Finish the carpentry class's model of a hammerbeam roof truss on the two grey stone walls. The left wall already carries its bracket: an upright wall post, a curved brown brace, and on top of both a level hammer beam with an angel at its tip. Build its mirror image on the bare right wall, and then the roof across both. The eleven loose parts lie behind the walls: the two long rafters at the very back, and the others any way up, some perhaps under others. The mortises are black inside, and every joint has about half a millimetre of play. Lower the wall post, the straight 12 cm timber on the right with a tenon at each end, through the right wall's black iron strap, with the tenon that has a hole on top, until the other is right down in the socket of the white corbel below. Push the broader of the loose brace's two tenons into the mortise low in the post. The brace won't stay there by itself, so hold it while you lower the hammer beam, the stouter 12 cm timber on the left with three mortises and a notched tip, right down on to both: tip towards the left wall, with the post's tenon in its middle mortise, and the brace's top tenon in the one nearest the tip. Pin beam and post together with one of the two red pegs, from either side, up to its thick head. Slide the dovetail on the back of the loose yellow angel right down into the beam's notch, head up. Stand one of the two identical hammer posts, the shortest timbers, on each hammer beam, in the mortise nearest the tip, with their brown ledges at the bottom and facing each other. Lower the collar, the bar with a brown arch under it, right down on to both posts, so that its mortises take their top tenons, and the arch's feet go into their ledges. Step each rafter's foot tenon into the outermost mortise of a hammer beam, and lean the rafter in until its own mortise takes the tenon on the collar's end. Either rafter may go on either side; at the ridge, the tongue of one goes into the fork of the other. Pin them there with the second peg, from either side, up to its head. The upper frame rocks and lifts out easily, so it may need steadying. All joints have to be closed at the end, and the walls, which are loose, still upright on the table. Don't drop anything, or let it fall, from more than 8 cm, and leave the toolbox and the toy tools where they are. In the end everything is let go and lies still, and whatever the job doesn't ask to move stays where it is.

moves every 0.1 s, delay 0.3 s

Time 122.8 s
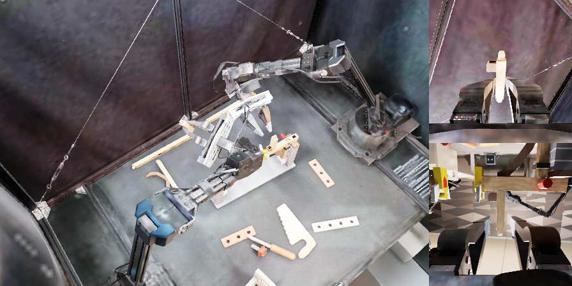C559 R542752413549515414587501549024 L482730406421514560550459576012

L561524471494519521490
L550538473490515519490
L533546479487510515490
L521549484486506511490
L512545488490504508490
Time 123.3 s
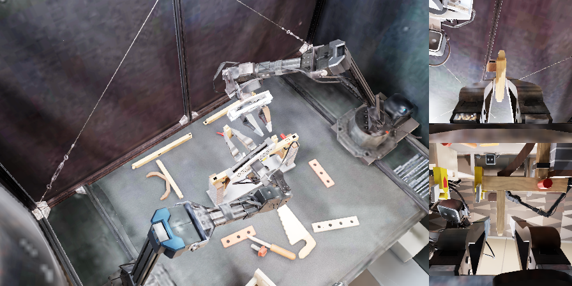C559 R542752413549515414587501549024 L510726397443493582581479555012

L507540491493502506490
L504532493496502504490
L503526494498502503490
L503516496
L502509496
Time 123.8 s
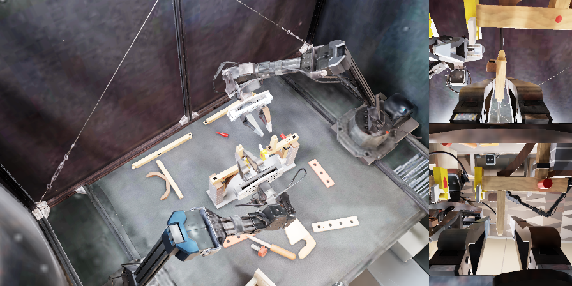C559 R542752413549515414587501549024 L517744392449500586586498551012

L502504496
L502502496
L502502496
L502502496
L502502496
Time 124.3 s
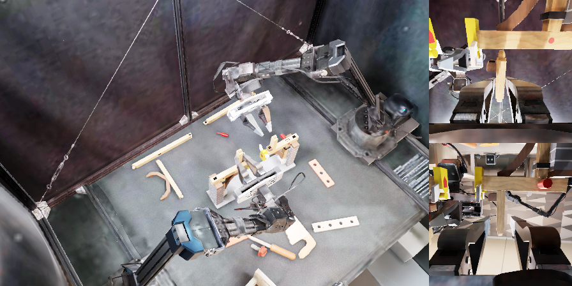C559 R542752413549515414587501549024 L517749392449501586586499551012

L501501497
hold
hold
hold
hold
L499501501
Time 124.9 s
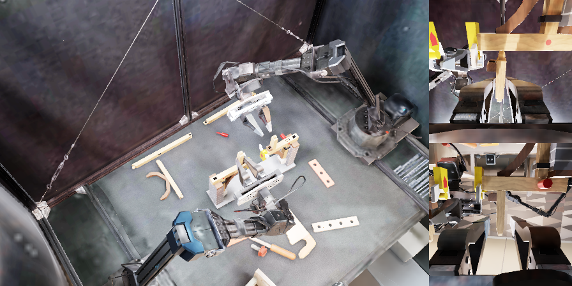C559 R542752413549515414587501549024 L518750391451500587587500549012

L499502501501500499490
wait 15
L500501500
L500501500501499499490
L501503501
L500505501
L501506500
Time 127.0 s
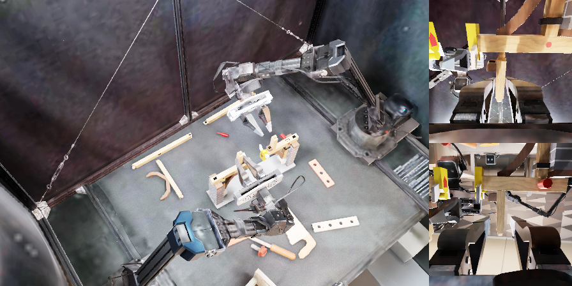C559 R542752413549515414587501549024 L518750391450499587587499550012

L500506500
L500507500
L500500500500500500490
L500500500
hold
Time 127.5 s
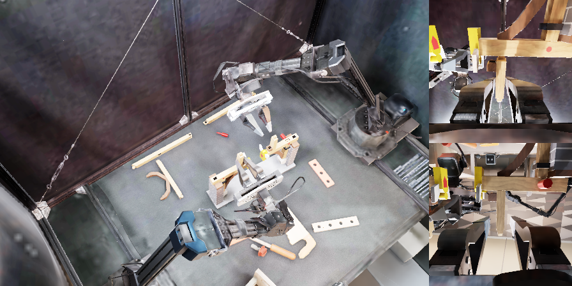C559 R542752413549515414587501549024 L518752391451498587587498549012

hold
L500500500
L500501500
L500502500
L499504500
L499505500
L499505500
L500506500
L500506500
L499507500
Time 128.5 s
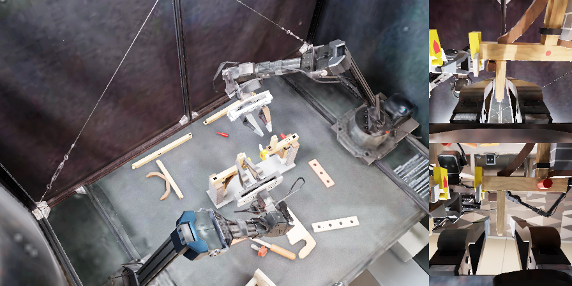C559 R542752413549515414587501549024 L518753391451498587587498549012

L499507500
L500508500
L500508500
L500507500
L500500500500500500490
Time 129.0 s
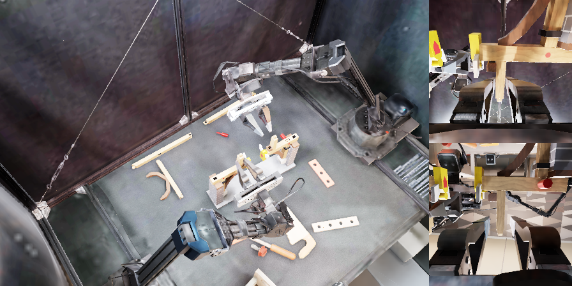C559 R542752413549515414587501549024 L518753391450497587587497549012

hold
hold
hold
L500501500500500500514
L499501500500500500514
L500501500500500500511
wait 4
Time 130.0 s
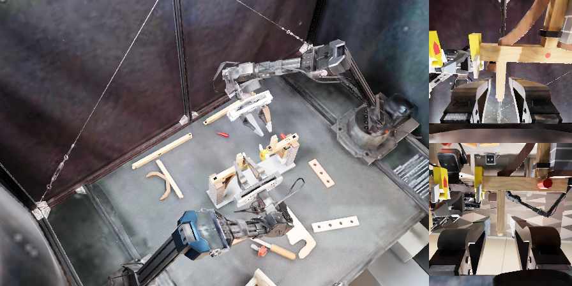C559 R542752413549515414587501549024 L518753391450497587587497549024

L504500494
L508500488
L513499479
L519498472
L516488471501500501500
L510479473501498502500
L489461483502493505500
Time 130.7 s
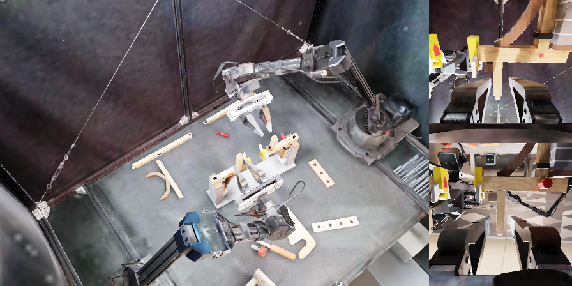C559 R542752413549515414587501549024 L519754387449496586586498551024

L472444490504489507500
L456439498504484505500
L444442503503481504500
L435451507502478500500
L431458508501477497500
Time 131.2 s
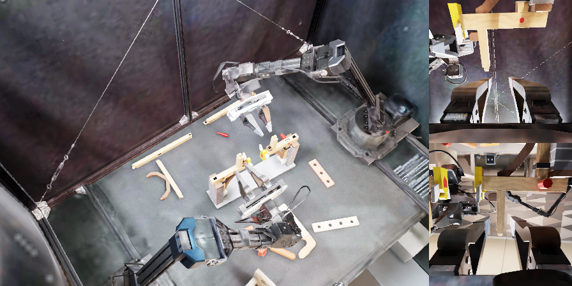C559 R542752413549515414587501549024 L516741379442490581581504558024

L428470508501475493500
L425478508500474490500
L424491506501474486500
L423500505502474482500
L426514502505473478500
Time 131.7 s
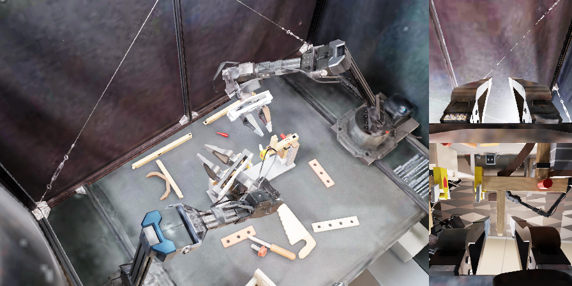C559 R542752413549515414587501549024 L488724383418491556557500582024

L429525501507473475500
L437536497510472472500
L443543494513471470500
L457547491516469470500
L468549490518469470500
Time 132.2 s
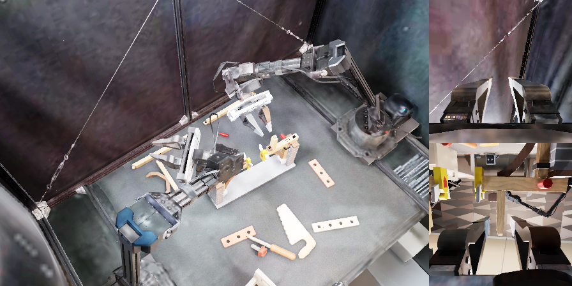C559 R542752413549515414587501549024 L454729384403516518515484598024

L482549491519468472500
L490549493519467473500
L501548496519466475500
L507547499519464477500
L515544503518463478500
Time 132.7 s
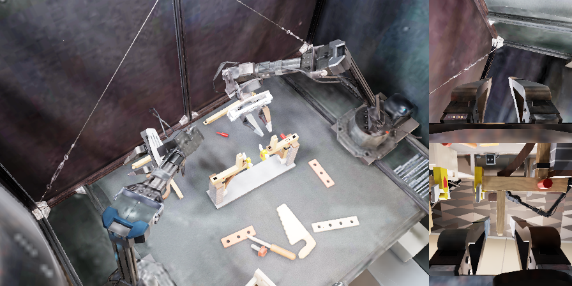C559 R542752413549515414587501549024 L437751379419556482457466584024

L520541507517462479500
L525537512516461480500
L528534517515461481500
L531530523513461482500
L532528528511460483500
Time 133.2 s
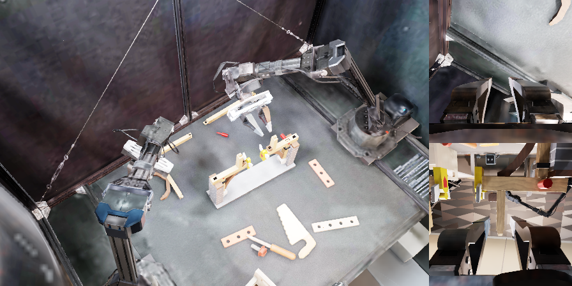C559 R542752413549515414587501549024 L441772377459584464411470534024

L533524531509463485500
L532521533508466486500
L531521532506473488500
L528521531505478490500
L521520525504486493500
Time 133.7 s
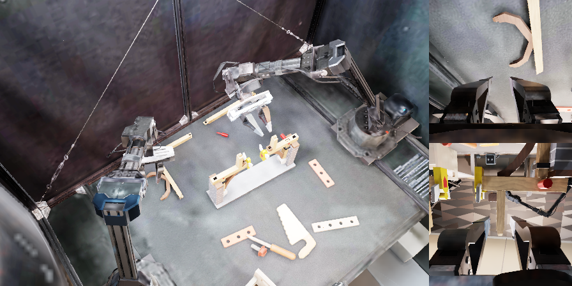C559 R542752413549515414587501549024 L454785386501594465404491472024

L515520518503491496500
L509512512502496498500
L506503509502498498500
L504498508
L504497508
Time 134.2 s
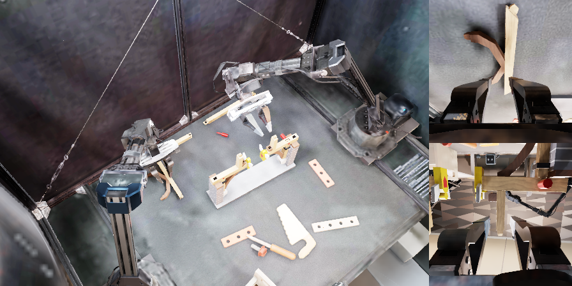C559 R542752413549515414587501549024 L462795394519594471415500448024

L503497507
L503497507
L503498505
L502499503
hold
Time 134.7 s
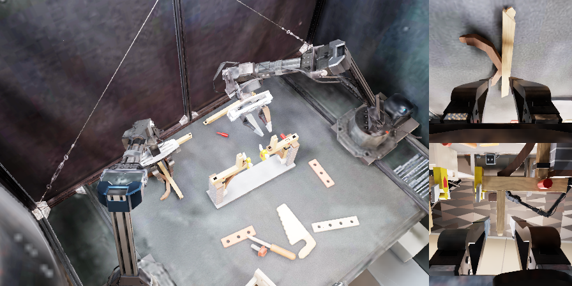C559 R542752413549515414587501549024 L463796395520594471415502447024

hold
hold
L501499500500501500522
L500499500500501500522
L500500500500501500513
hold
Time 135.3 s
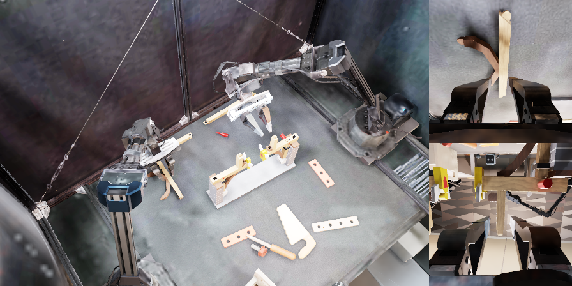C559 R542752413549515414587501549024 L464796396521594473416503446029

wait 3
L501503500
L501506500501501501500
L500505500
L501507498
L500509497
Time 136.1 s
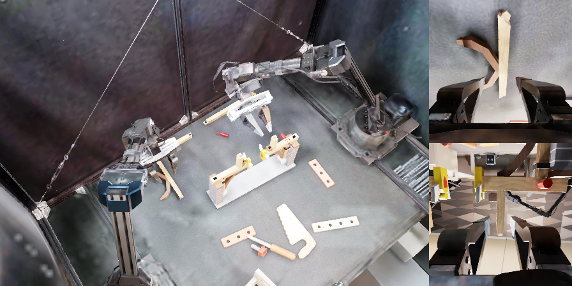C559 R542752413549515414587501549024 L464796396520594473415503447046

L500509497
L500510496
L500510496
L501509495
L500508495
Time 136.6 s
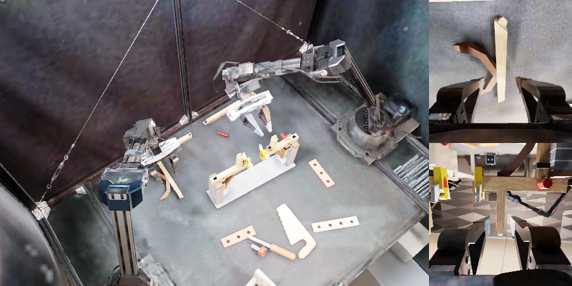C559 R542752413549515414587501549024 L464798397520595474415504447046

L500508495
L500506495
L500504494
L500503495
L500503496
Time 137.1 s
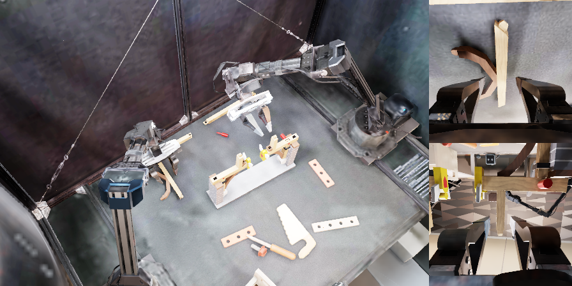C559 R542752413549515414587501549024 L464800397520595474415503447046

L500502497
L500502498
L500501498
hold
hold
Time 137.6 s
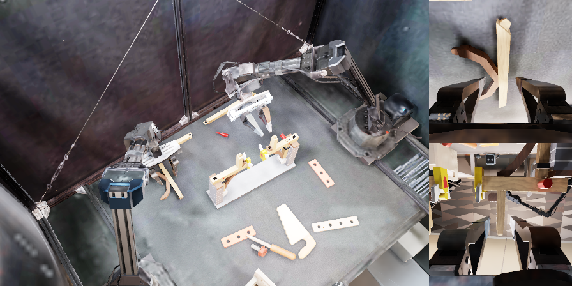C559 R542752413549515414587501549024 L464801396520594474415503447046

hold
hold
L500500500500500500460
L500500500500500500460
L500500500500500499468
L500500500500500500478
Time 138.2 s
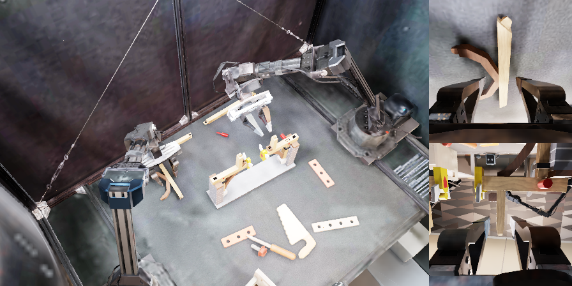C559 R542752413549515414587501549024 L464801396520594473415503447039

L500500500500500500479
L500500500500499500479
hold
hold
hold
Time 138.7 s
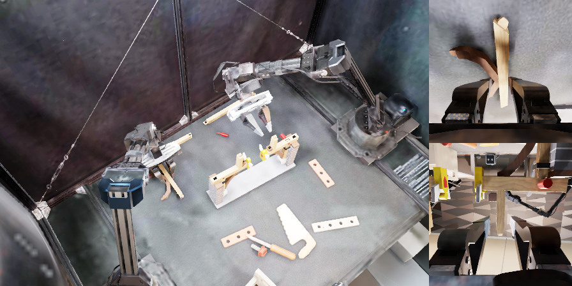C559 R542752413549515414587501549024 L464801396520594473415503448022

hold
L499488501
L498477500500501501490
L483469499500505506490
L469466501501510510490
L455466501501522515490
L447467501500531518490
L449466504499537518490
L455465508498540518490
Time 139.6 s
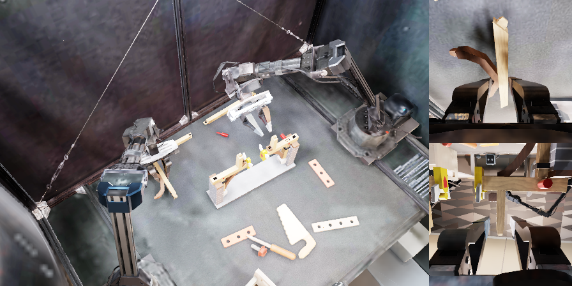C559 R542752413549515414587501549024 L458794393510595469410495456022

L465463511496542516490
L471462514494542516490
L476459517493542516490
L481458519491541516490
L486457521489540515490
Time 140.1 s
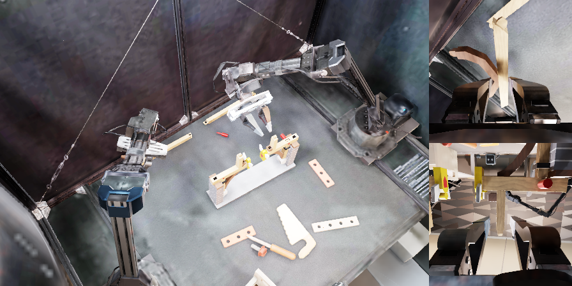C559 R542752413549515414587501549024 L438782393469590470405472515022

L491456523488540515490
L497455524487539516490
L501453524486538517490
L506452525485537518490
L510452525484536518490
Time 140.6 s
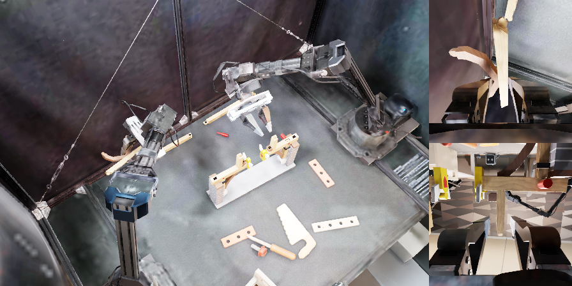C559 R542752413549515414587501549024 L431768400436575485442466574022

L516451524483535519490
L521451524482534520490
L527451522481532522490
L531452521481531523490
L537452518481530524490
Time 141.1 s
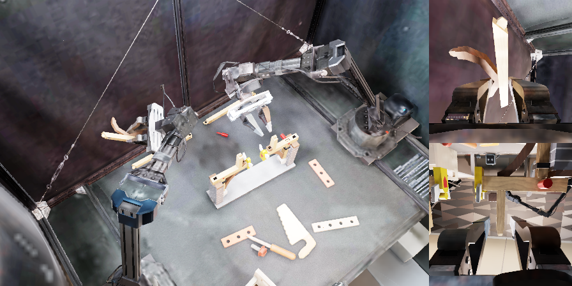C559 R542752413549515414587501549024 L435751410417555509502488599022

L541452516481530525490
L546453513482529526490
L549455511482528528490
L555458507482527530490
L559460502482527531490
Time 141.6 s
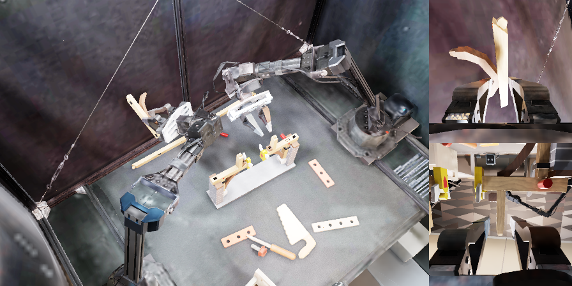C559 R542752413549515414587501549024 L451734418413533536546531583022

L564464497483526532490
L567466493484526533490
L570471488486525533490
L572474484488524532490
L571481478490523531490
